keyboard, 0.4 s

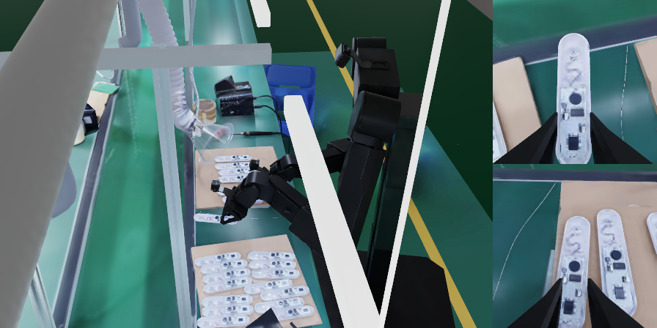R 20 1191 1552, -74 67 -7, -10 -1 100, 26. L -68 1157 1390, -55 83 8, 14 0 99, 32. Camera 1213, 0 56 83, 100 0 0

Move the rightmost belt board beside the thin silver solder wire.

R> d12 r6 i1 e5 l12 z22 L> x12
